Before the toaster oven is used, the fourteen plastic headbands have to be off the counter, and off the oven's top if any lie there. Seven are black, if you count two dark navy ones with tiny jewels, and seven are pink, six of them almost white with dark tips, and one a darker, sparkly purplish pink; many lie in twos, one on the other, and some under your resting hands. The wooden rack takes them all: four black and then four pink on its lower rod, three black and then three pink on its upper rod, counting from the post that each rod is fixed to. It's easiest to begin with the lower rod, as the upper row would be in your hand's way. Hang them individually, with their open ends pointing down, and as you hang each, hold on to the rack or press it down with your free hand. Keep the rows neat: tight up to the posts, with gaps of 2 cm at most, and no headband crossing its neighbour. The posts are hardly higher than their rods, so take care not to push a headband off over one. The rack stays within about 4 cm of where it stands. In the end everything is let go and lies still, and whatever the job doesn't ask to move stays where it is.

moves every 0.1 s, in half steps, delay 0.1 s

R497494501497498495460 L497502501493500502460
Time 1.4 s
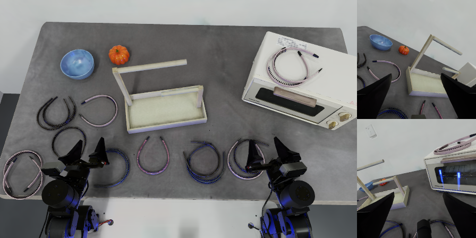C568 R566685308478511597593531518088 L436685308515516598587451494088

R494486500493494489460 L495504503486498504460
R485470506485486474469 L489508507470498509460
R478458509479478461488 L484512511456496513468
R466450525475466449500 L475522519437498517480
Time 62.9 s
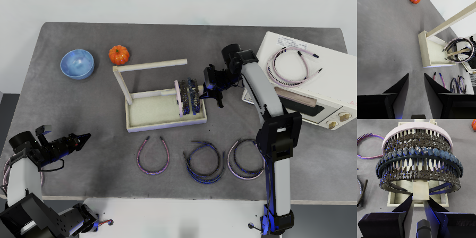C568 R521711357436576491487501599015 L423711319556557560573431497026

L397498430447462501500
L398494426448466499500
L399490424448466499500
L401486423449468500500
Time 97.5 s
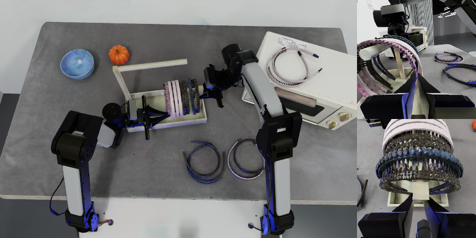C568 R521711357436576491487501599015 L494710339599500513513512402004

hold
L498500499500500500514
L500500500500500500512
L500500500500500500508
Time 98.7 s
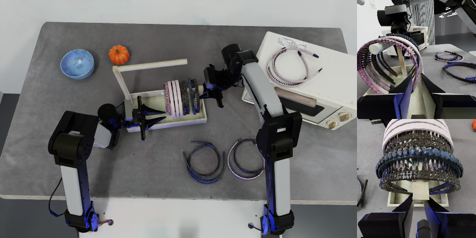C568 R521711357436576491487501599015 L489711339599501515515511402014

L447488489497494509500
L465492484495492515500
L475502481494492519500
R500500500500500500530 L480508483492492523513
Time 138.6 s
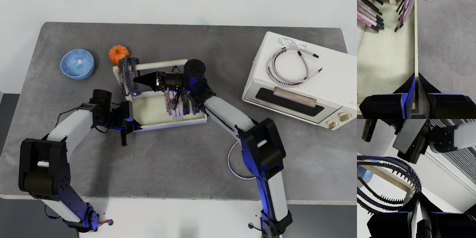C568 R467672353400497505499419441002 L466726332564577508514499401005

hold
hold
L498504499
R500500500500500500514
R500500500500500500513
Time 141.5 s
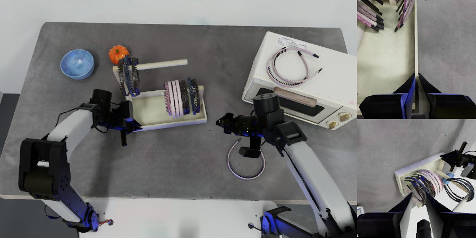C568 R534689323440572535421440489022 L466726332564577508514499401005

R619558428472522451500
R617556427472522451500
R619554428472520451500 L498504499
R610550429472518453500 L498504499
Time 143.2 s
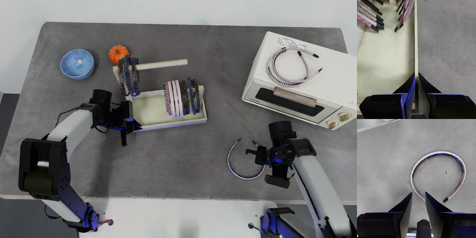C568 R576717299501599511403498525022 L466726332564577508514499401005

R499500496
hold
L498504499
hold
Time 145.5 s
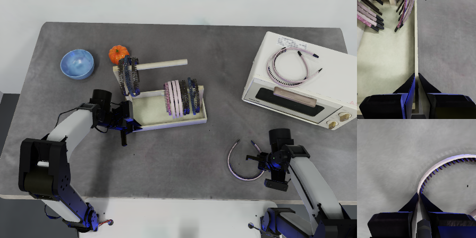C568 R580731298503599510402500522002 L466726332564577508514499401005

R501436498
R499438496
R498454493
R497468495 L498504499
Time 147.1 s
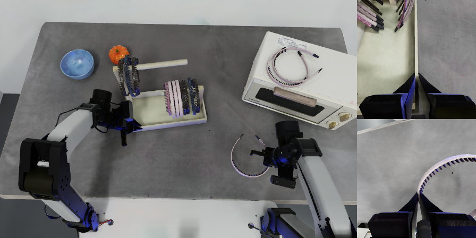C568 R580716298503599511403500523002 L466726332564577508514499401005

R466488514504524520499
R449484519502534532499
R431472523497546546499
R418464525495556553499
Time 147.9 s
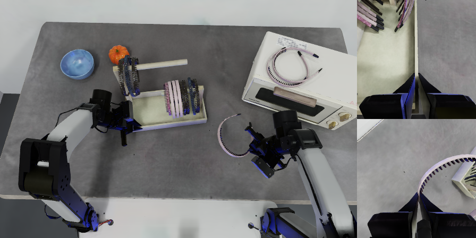C568 R561707305467593515432466564002 L466726332564577508514499401005

R415444541478556566499
R418440544477552568499
R420434545475548570499
R422430546473544569499
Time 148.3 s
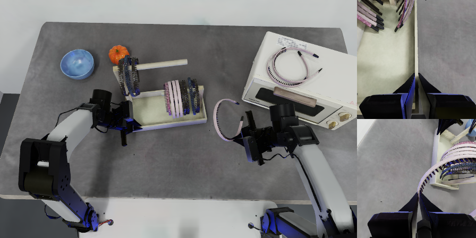C568 R546698312441578521474457587002 L466726332564577508514499401005

R426428545469536568499
R432426545467530567499
R438422547466524564499
R442420548467518561499
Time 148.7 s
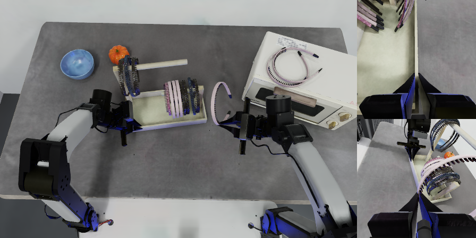C568 R531684321418551527516475596002 L466726332564577508514499401005

R447418550466512556499
R451414553467510554499
R451416553466504550499
R449418552465498547499
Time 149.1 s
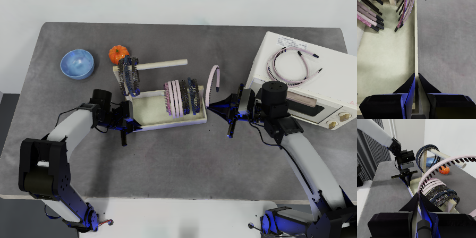C568 R523673329409530527529502596002 L466726332564577508514499401005

R446430554466492539499
R446442554466490531499
R437456555466486525499
R431466555468484521499
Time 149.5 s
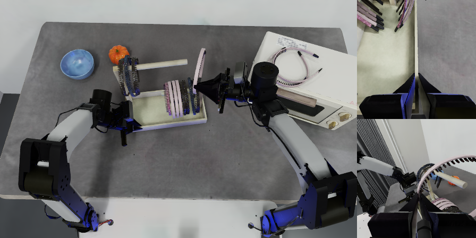C568 R511660342402511519522533592002 L466726332564577508514499401005

R416476537472480514499
R404480521478478509499 L498504499
R405496487486480504499
R413516463492482497499 L498504499
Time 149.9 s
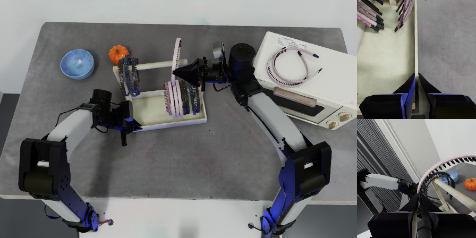C568 R497656349400506508510549586002 L466726332564577508514499401005

R425538465504484495499
R435554478510484495499
R449562500514486496499
R458560513515486499499
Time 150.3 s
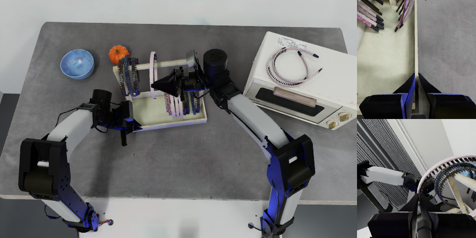C568 R480663341401509493499552585002 L466726332564577508514499401005

R466558520516484501499
R466562518516482501499 L498504499
R472548509514488503499
R477534505512492502499 L498504499
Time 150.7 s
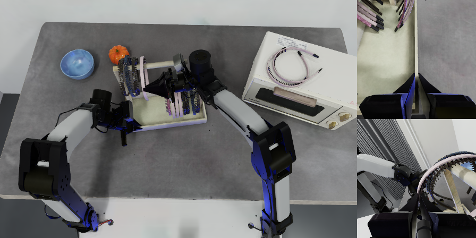C568 R474675344402511485492548588002 L466726332564577508514499401005

R487512502509496503499
R494506500508498503499
R497504501505498504499
R499504502505498504499 L499504497
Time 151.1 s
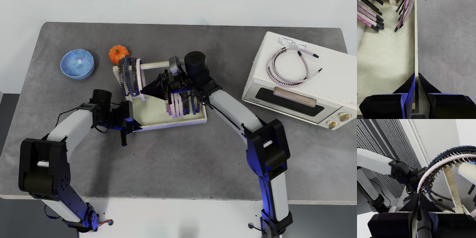C568 R471677344402511484490545589002 L466726332564577508514499401005

R499504502
R499506502 L498504499
R499506502
L498504499
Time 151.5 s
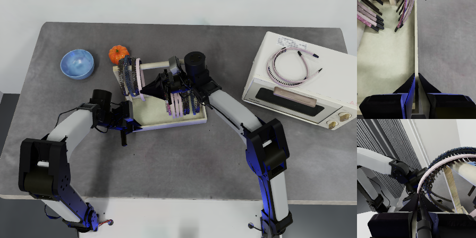C568 R471677344402510483489544589002 L466726332564577508514499401005

hold
hold
hold
hold
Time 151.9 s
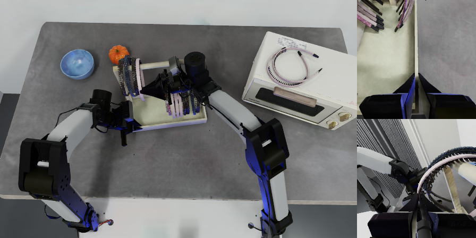C568 R471678344402510483489543589002 L466726332564577508514499401005

R500500500500500500535
R500500500500500500535
R500500500500500500525
R500500500501500498507
hold
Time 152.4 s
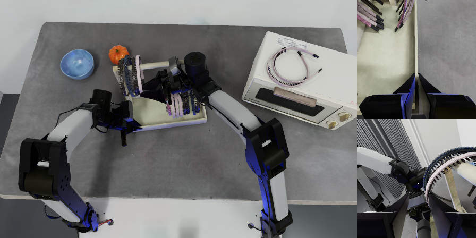C568 R471678344402510483489543589034 L466726332564577508514499401005

hold
hold
R509496503
R520496504
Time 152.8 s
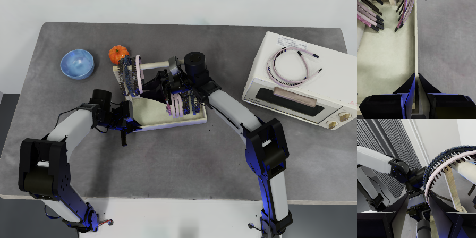C568 R471678344402511483489543589035 L466726332564577508514499401005

R537496508
R549492506
R554494501505502497500
R556496496510504495500
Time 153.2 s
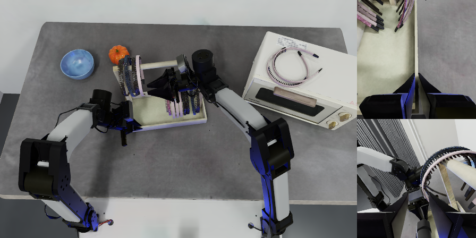C568 R478678346402511484490543590035 L466726332564577508514499401005

R561504480520508490500
R569514470528510484500
R575524458538510475488
R582534451545508467488
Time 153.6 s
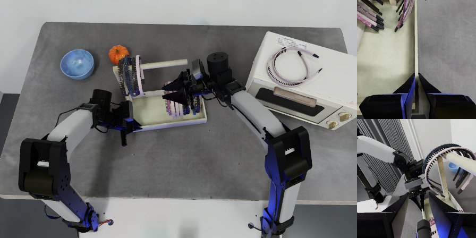C568 R491679342402520491498532595033 L466726332564577508514499401005

R590536456551504456493
R599532468555504449500
R608518486554502438500
R611506501554500434500
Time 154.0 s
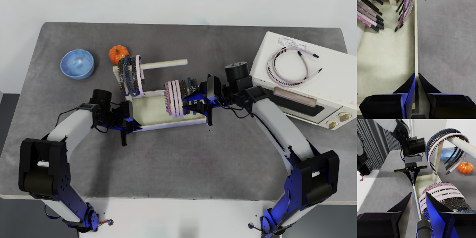C568 R508683336412547505506500600024 L466726332564577508514499401005

R618494508549498430500
R621488509546496427500
R625486506540492425500
R625484504536490423500
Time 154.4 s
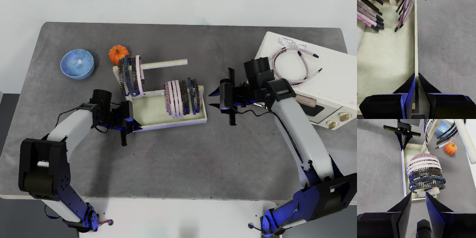C568 R529681339439575525497467594024 L466726332564577508514499401005

R625482506530488422500
R621478509528488421500
R620474513527486420500
R621470515525486420500
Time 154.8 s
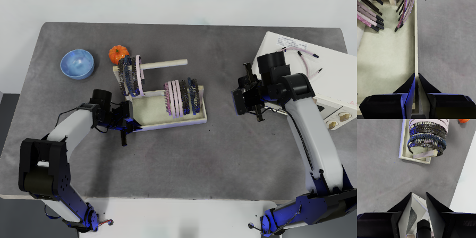C568 R549678342473588538474455586024 L466726332564577508514499401005

R620462519523486419500
R620458521519486418500
R617454522515488417500
R617450522513490416500
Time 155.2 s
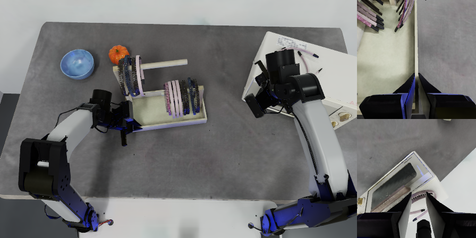C568 R574671347519584552442467575024 L466726332564577508514499401005

R613454516506494420500
R609454515500498424500 L498504499
R587476518497500446500
R569496521499500466500
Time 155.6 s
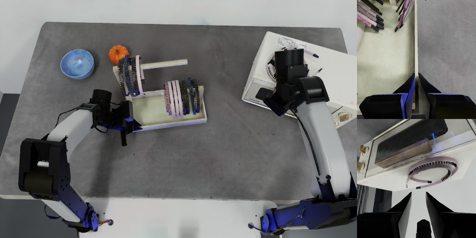C568 R592664350549567556430492571024 L466726332564577508514499401005

R544512521499500483500
R530514518499500491500
R514508509
R506502500
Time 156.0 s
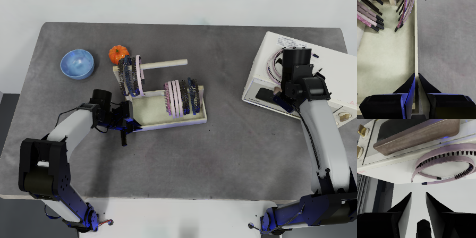C568 R602665355559559555430503572024 L466726332564577508514499401005

hold
hold
hold
L498504499
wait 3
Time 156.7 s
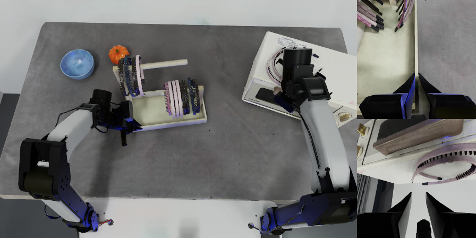C568 R602666355559559555430503571024 L466726332564577508514499401005

L498504499
hold
R508506501500502500500
R514512503500504500500
R527522509503508499500
R535528516503510499500
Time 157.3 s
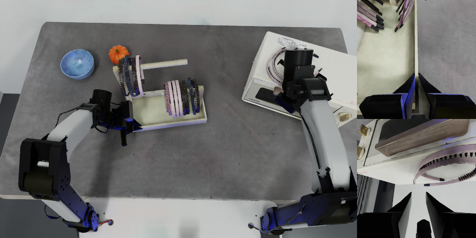C568 R604667355560559554431503573024 L466726332564577508514499401005

R532528517501508498500
R527520515 L498504499
R518514515
R516512516
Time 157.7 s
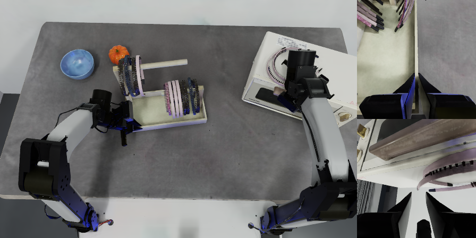C568 R610672357563559551434504575024 L466726332564577508514499401005

R513514517
R515514518
R514514515
R513514513
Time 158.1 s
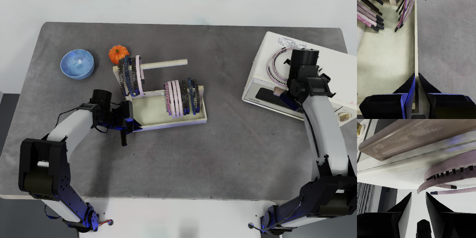C568 R612674359563558551435504575024 L466726332564577508514499401005

R507508511502500501476
R502504507502500501476
R501502504502500501488
R501502503
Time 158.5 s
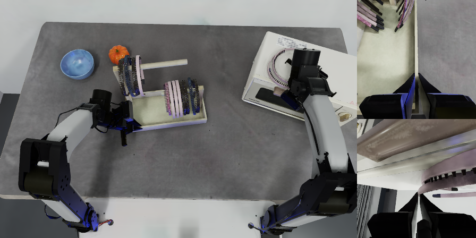C568 R614675360563558552434504575002 L466726332564577508514499401005

hold
hold
R499496502
R499492502
R499478496
